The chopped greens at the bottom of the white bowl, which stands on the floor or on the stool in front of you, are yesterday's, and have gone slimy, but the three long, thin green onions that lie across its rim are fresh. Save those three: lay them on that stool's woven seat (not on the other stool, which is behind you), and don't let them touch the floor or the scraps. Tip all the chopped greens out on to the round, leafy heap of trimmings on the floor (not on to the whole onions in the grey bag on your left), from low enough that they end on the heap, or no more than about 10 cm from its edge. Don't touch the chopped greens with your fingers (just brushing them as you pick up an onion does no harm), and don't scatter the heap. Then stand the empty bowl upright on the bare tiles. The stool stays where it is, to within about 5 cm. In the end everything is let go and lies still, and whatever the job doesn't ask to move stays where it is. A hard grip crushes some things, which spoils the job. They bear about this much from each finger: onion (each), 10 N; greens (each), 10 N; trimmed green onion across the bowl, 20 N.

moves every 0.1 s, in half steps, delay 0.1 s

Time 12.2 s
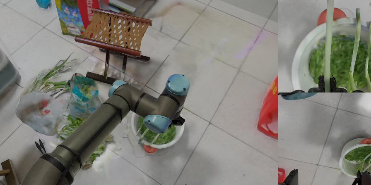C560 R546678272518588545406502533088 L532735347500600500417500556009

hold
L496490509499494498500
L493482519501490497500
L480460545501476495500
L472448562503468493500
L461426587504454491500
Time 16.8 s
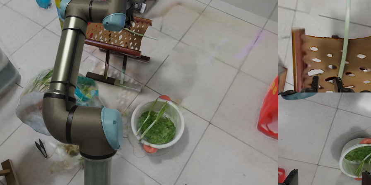C560 R546678272518588545406502533088 L494694452511594533469535412025

L578502436502506499500
L577506442
L572510445500504500500
L557524467
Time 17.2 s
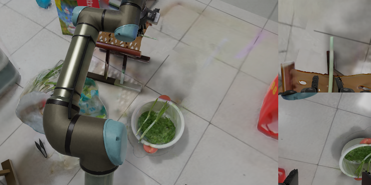C560 R546678272518588545406502533088 L507695441513593534467536413025

L542540484
L523546503
L512546509
L505532511
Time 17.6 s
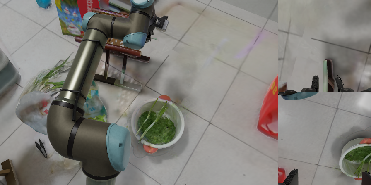C560 R546678272518588545406502533088 L513701440513593533466536413025

L504524507
L504512502
L503508501
L502504499
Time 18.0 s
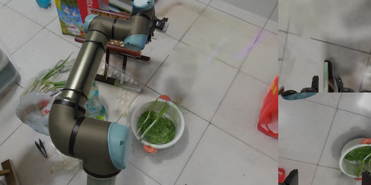C560 R546678272518588545406502533088 L513703441513593533466536413025

L500504500
L500504500
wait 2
L502502499500500500483
L500502500500500500483
L500502500500500500484
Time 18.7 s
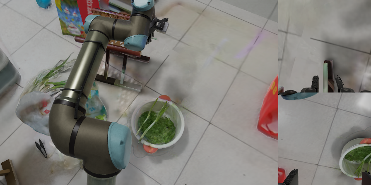C560 R546678272518588545406502533088 L513704441513593533466536413011

hold
hold
hold
hold
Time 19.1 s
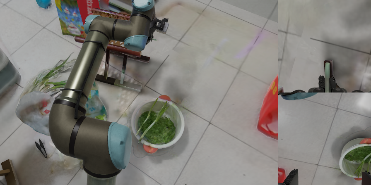C560 R546678272518588545406502533088 L513704441513593533466536413008

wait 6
L500494500
L500488500
L498474501
L499464503
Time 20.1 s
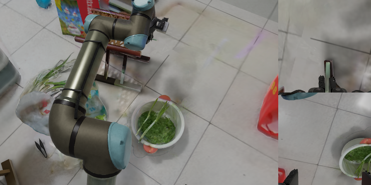C560 R546678272518588545406502533088 L513702441513593533466536413008

L491468520500492500500
L483476534500486500500
L473490547500480500500
L473494547500480500500
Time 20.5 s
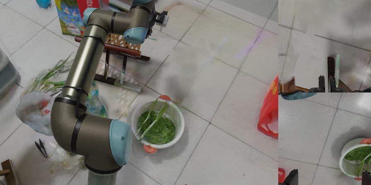C560 R546678272518588545406502533088 L511697446510593534472536411008

L474500549500478500500
L474500549500478500500
L477504542500482500500
L478506537500484500500
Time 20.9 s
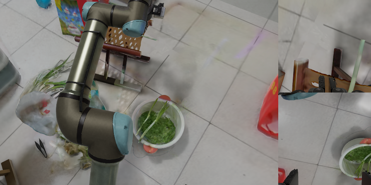C560 R546678272518588545406502533088 L506698455506593535484536408008

L487512524500490500500
L490518515500492500500
L496518505
L498514501
